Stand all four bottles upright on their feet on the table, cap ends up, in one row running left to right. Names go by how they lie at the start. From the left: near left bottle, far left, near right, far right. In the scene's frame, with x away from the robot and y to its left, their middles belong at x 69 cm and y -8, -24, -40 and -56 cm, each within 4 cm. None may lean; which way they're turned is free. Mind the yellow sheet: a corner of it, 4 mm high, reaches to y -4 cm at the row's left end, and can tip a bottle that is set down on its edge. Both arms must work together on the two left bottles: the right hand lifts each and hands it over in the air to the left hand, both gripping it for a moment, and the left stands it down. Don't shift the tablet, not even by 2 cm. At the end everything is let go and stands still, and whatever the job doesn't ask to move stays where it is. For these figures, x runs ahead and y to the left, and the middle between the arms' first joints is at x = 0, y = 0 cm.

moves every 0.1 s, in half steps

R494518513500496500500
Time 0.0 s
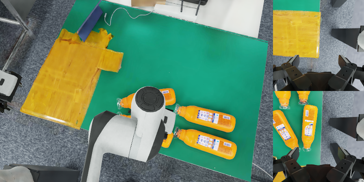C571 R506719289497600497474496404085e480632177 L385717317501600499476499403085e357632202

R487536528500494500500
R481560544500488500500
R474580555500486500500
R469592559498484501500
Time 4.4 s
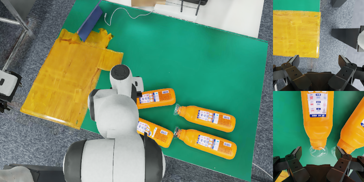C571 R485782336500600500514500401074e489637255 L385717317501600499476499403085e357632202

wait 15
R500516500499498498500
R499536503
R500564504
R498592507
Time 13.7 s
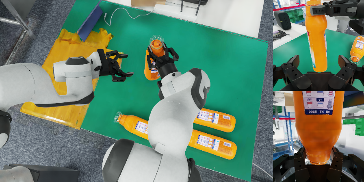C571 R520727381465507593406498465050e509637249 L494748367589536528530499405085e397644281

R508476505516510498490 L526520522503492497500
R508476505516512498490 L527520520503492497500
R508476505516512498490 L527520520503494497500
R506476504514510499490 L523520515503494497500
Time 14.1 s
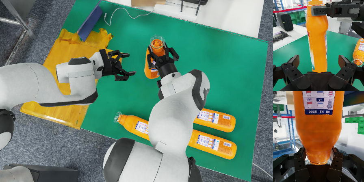C571 R521727382467505594405498468050e510637249 L497749369589534531533499406085e398645282

R505476502514508499490 L518518512
R504476500514508497490 L513516512
R506476500512506498490 L510514509
R506476500512506498490 L510512509
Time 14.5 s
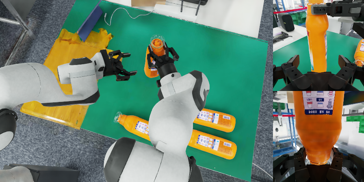C571 R521727382469503595405498469050e510637249 L498749370589533532534500406085e399646283

R504480499509506496490 L509512507
R503484497507504497490 L507510506
R499490496 L503506503
R499494496
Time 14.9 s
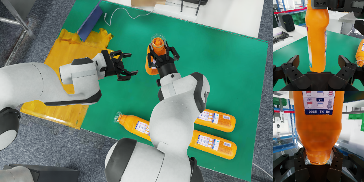C571 R522725382471499596404501471050e510637249 L499751370589533533535500406085e400648284

R499494496
R499496498
R499496498
hold
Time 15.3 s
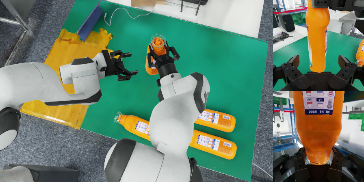C571 R522724382471499596404501471050e510637249 L499751371589533533535500406085e400648284

hold
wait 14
L499502496
L515508505498504501500
L531514514500506500500
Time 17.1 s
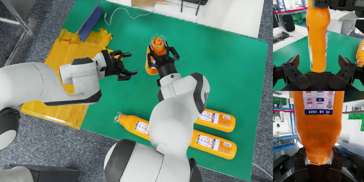C571 R522724382471499596404501471050e510637248 L499751370589533533535500406085e400648284

L550520523500508500500
L567528534500510500500
L581540543499510503500
L591550551499510503500
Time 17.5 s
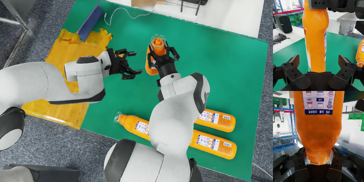C571 R522724382471499596404501471050e510637248 L505751372590533530531501405085e403652286

L598556552498508501500
L602558553498506501500
L592556548
L583550543
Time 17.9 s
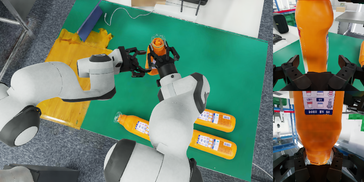C571 R522724382471499596404501471050e510637248 L517756376590533527529501404085e409661290

L566542538
L552534535
L540528532
L532524528
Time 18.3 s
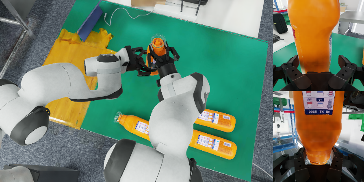C571 R522724382471499596404501471050e510637249 L523759378590533527529501404085e413666292

L524522523
L518520519
L515520518
L515520516
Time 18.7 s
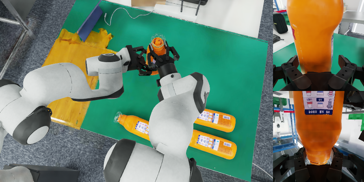C571 R522724382471499596404501471050e510637249 L524759379590533527529501404085e414668292

L514518514
L511514513
L508508510
L503498507
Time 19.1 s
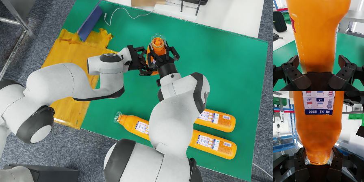C571 R522724382471499596404501471050e510637249 L524762380590534527528500404085e415671293

L502494506500500500460
L501490504500500500460
L501490504500500500460
L501492502502500499460
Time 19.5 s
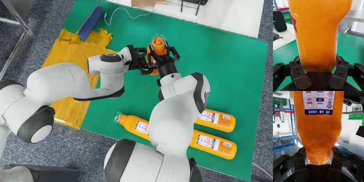C571 R522724382471500596404501471050e510637249 L525762380590534527528500404064e415671293

L501492502501500497460
R496500500 L501492502501500497460
R496500500 L501492502501500497460
R496500500 L501492502
R496500500 L500492500
R495502498 L500494500
R497502497 L500494500
R497502497 L500494500
R497502497 L500494500
R497502497 L500494500
R497502497 L500494500
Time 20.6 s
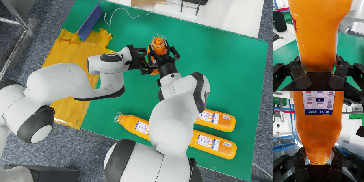C571 R522724382471499596404501471050e510637249 L525762381590534527528500404064e415671293

R497502497500500500535 L500494500
R497502497500500500535 L500494500
R497502497500500500535 L500494500
R500500496500500500527
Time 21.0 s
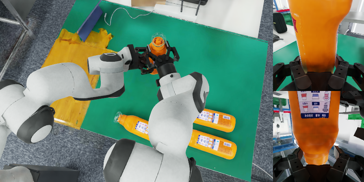C571 R521725382470500595405501470072e510637249 L525761381591533527528500404064e415671293

R512498480500500500517 L497522497
R519496465500500500508 L496546495
R527496438 L497568493
R535494413499498498500 L496586491
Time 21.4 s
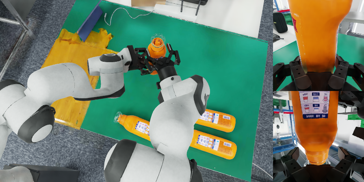C571 R522727378470500595405500470085e510636248 L525764381591532527529501404064e415672294

R535490407 L497588493
R535498403489492494500 L499582496
R533506403482484492500 L503572501
R531516409472478487500 L506558504
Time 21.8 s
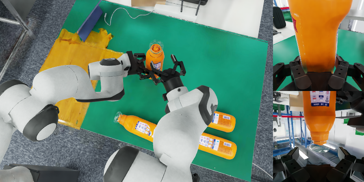C571 R527730365465507593407501464085e510634242 L524774379591533527528500404064e416677295

R532524417466474485500 L507548506
R532532423463472482500 L507538506
R532538427462472480500 L507532506
R536540432463474476500 L504526505
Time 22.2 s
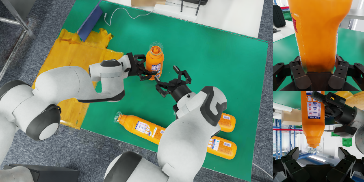C571 R530736353452526583414500450085e510632238 L524777379591533527528500404064e416680296

R539542435463474476500 L504524505
R540542437464474473500 L504522505
R543542438465472471500 L504522505
R544544438466472468500 L503520503
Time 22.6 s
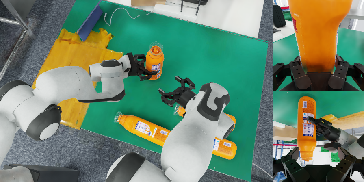C571 R534745342444547568423500436085e510632237 L524777379591533527528500404064e417680296

R546544437465472466500 L503520503
R546546437467474466495 L503516501499500503521
R546548437469474465495 L503510501499500503521
R544548438470474462500 L503502501501500502521
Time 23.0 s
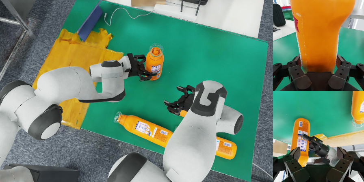C571 R539753331444567549434500425080e511632237 L524779380591533527529500404074e417682297

R544550438470474462500 L500494500501500502515
R543550440471476460500 L487492494499500503506
R543550438473476459500 L474490489
R540552437476478460496 L447482480
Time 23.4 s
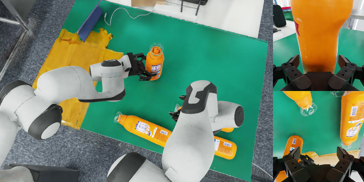C571 R544761321452582531445499416079e510632237 L524779380591532527529501404085e416681297

R537550436478478459500 L422470470
R531536452484484470500 L422468466
R529532454486486469500 L412458461
R529532454488486468500 L405450455
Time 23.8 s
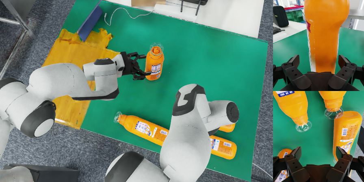C571 R548768313463591518454499411075e510632238 L515776381590532528529501404085e412675297

R529530454488488468500 L407450455497500503500
R526530451488488468500 L401446455497498503500
R528530450488488468500 L396442459497496503500
R530530450490488468500 L392440460497494503500
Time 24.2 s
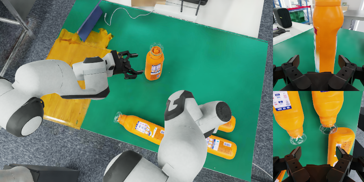C571 R551774306476597509460499408075e509632239 L505770380590532530531501405085e407665296

R530528450490488468500 L391438463497494503500
R528528450491490467500 L389436464497492503500
R527528453491490467500 L387436464497492503500
R519518467494494474500 L413452463497496503500
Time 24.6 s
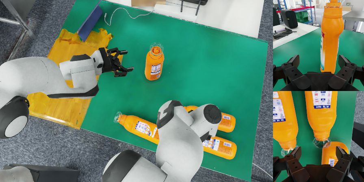C571 R555779298490600502466499406075e508632239 L492762380588533534535501406085e400656293

R515512477496496480500 L415452462496496501500
R516508485498498484500 L412452461496496501500
R518506486499498486500 L404450462496494501500
R515504490500500489500 L417458464495496504500
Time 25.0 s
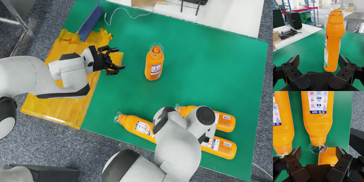C571 R556781295497600499468498405075e508632239 L482756380587532537539501408085e395649289

R513502495501500491500 L422458464494496502500
R511500500502500493500 L427462462494498502500
R510498503502500495500 L431466460494498502500
R510498503 L435470461494500502500
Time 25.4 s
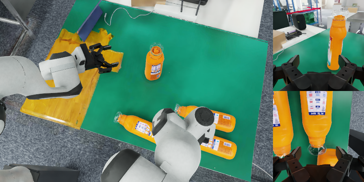C571 R556781295498600499468499405075e508632239 L474751381586532540542502409085e391644285

R510498503 L442474460493500503500
R507498502 L451480461493502503500
R504500500 L457484461492502501500
L461486461492502501500
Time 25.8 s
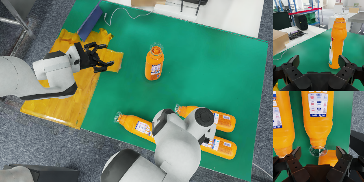C571 R557781295500600500468500405075e508632239 L470748381585532541543503410085e389642283

L464488463492502501500
L464488463493502503500
L463488465493502503500
L467490464493502503500
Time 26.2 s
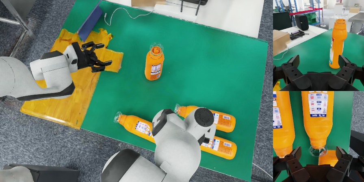C571 R557781295500600500468500405075e508632239 L467746381585532542543503410085e388640282

L471494464492502501500
L475496464492502501500
L477498464492502501500
L480500465492502501500
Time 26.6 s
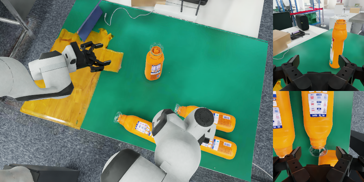C571 R557781295500600500468500405075e508632239 L467746380585532542544502410085e387640281

L480500465492502501500
L481498469494502502500
L484498476
L492500484
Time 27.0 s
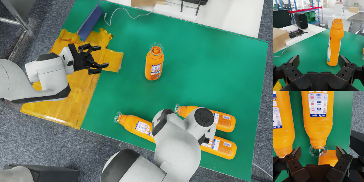C571 R557781295500600500468500405075e508632239 L464745377585534541543500410085e386638279

L497502493
L502504499
L503504503
L504504505
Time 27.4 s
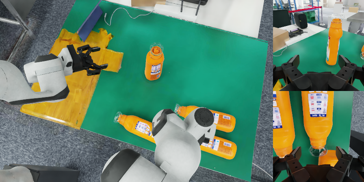C571 R557781295500600500468500405075e508632239 L464745375585534540543500410085e385637278

L504504505
L504504505
L504504505
L504504505
L504504505
L505504507
L503504507
L503504507
L502504506
L502504506
L501502504
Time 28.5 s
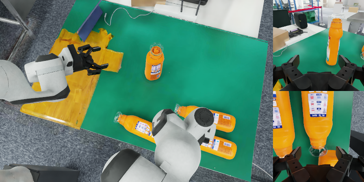C571 R557781295500600500468500405075e508632239 L464745376585534540543500410085e386637278

hold
hold
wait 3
R501518504
R504538505
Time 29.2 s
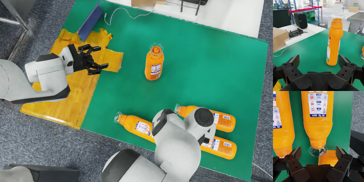C571 R557782295500600500468500405075e508632240 L464745376585534540543500410085e386638279

R505566507
R505590509
R504582511
R502580512
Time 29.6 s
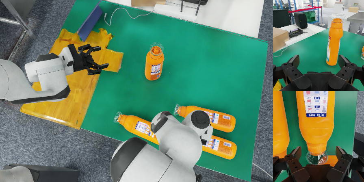C571 R557792294501600499467499405075e513637247 L464745376585534540543500410085e386638279

R505576513
R505560513
R504546511
R504528511
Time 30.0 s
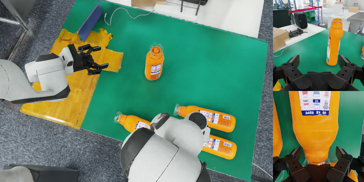C571 R557801294501600498467499406075e517642253 L464745376585534540543500410085e386638279

R504514511
R504504511
R504500511
R503500507503496501460
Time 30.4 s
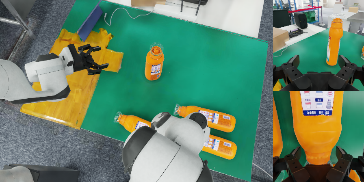C571 R558802295500600500468500405074e518643254 L464745376585534540543500410085e386638279

R501502504500498500460
R500504500500498500460
R498504501500500500460
R498504501500500500460
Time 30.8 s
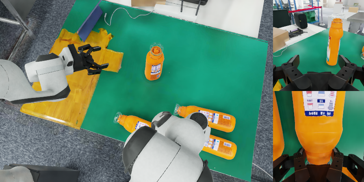C571 R558801295500600500468500405051e518644254 L464745376585534540543500410085e386638279

R497504499500500500460
R497504499500500500460
R497504499500500500460
R497488499
R497470499
R497426499
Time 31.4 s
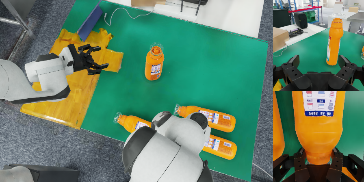C571 R558801296500600500468500405050e517643253 L464746376585534540543500410085e386638279

R495384498
R493350505500500506490
R488330509502502512490
R486334525507506523490
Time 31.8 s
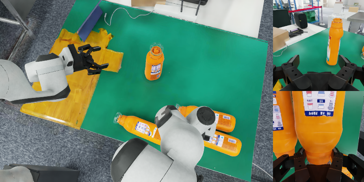C571 R559785299496600502468501405050e512635244 L464746376585534540543500410085e386638279

R487348539510510532490
R491364555514514542490
R494378567516514545490
R496386572518516547490
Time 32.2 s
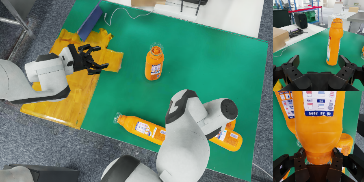C571 R558765308478597511461502408050e508630236 L464745376585534540543500410085e386638279

R497390576518516547490
R496390579520518546490
R499392580520518546490
R499396580520520546490
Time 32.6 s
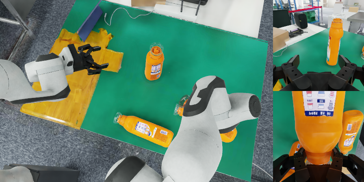C571 R558748321458587526451503413050e509631235 L464745376585534540543500410085e386638279

R501398579520520546490
R503406578522520545490
R502412577522522545490
R501424575523522543490
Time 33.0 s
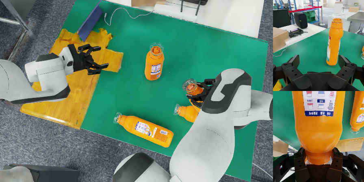C571 R558734334445571544441504420050e513632236 L464745376585534540543500410085e386638279

R500434573522522541490
R498446572522522541490
R498454572523520538490
R497464570525520537490
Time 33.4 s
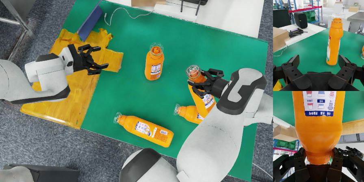C571 R559726346441553561430504429050e517635239 L464745376585534540543500410085e386638279

R497470570527520537490
R497492570531520535490
R497512570532520533490
R498530567531520531490
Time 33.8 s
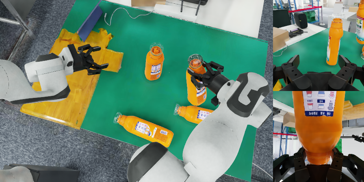C571 R560726357444532576420503440050e521639243 L464745376585534540543500410085e386638278

R496538562531516529490
R495532549524512523490
R497524542522508519490
R499514535518508514490
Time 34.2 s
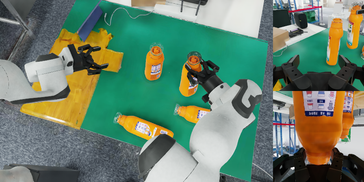C571 R560733365449516585414502448050e527645248 L464745376585534540543500410085e386637278

R497504531518506512490
R495500526515504511490
R493498522513502510490
R493496516510500509490
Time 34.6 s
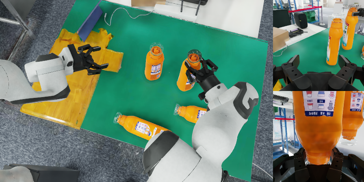C571 R561735369453508588412502453050e530648251 L464745376585534540543500410085e386637278

R493496516510498509490
R492496514510498509490
R493496516512500508490
R491498514509500507490
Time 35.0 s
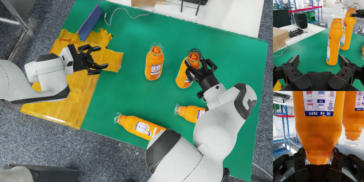C571 R561737371456503590410502456050e531650252 L464745376585534540543500410085e386637278

R488494509507498506490
R489490504504494505490
R490486502503494503490
R491484499503494503490
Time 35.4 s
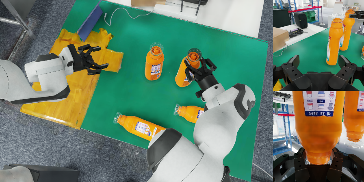C571 R561737372457501590410502457050e532652253 L464745376585534540543500410085e386637278

R489484500503494503490
R489488498501494504490
R490494497
R495498498
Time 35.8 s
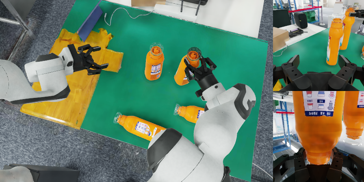C571 R560736372455499589411502455050e532652253 L464745376585534540543500410085e386637278

R495500498
R497502497
R497502497
hold
